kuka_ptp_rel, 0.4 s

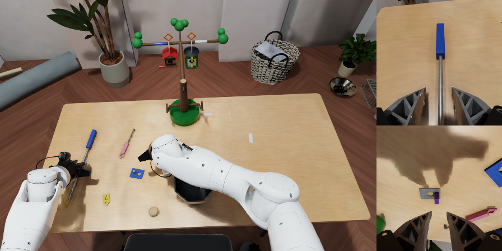R joints -33 -85 8 -66 -91 -36 40, 527 128 58, 50 28 -82, -50 87 0, 19. L joints 91 -46 -87 -80 -35 33 -12, 495 410 14, 71 -8 -70, -12 -99 -1, 31. Camera 5 -15 974, 57 1 -82, 1 -100 -1

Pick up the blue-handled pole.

R: PTP_REL {A1 -0.01, A2 0.06, A3 0.03, A4 -0.15, A5 0.05, A6 -0.03, A7 0.13}
R: GRIP(20.2)
L: PTP_REL {A1 -0.18, A2 -0.01, A3 0.15, A4 0.11, A5 0.12, A6 0.12, A7 0.09}
L: GRIP(0.0)
